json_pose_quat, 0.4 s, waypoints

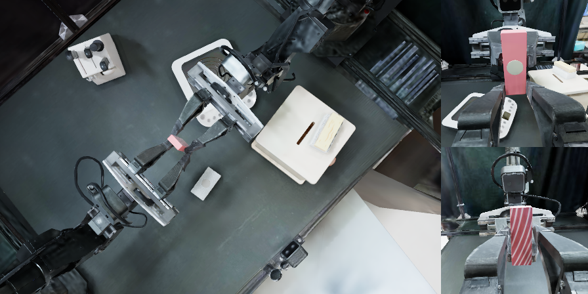R -6 7 240, 1 99 13, 100 -1 0, 24. L -6 17 204, 0 -99 10, -100 0 1, 24. Camera -103 15 717, 10 -9 -99, -70 -71 0
{"right": {"position": [-0.006, 0.007, 0.240], "rotation": [0.529, -0.470, -0.462, -0.535], "gripper": 0.024}, "left": {"position": [-0.006, 0.017, 0.204], "rotation": [0.529, 0.476, -0.471, 0.521], "gripper": 0.024}}

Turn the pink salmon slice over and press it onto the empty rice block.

{"right": {"position": [-0.006, 0.008, 0.241], "rotation": [0.529, -0.470, -0.461, -0.535], "gripper": 0.000}, "left": {"position": [-0.006, 0.016, 0.211], "rotation": [0.534, 0.470, -0.464, 0.528], "gripper": 0.052}}
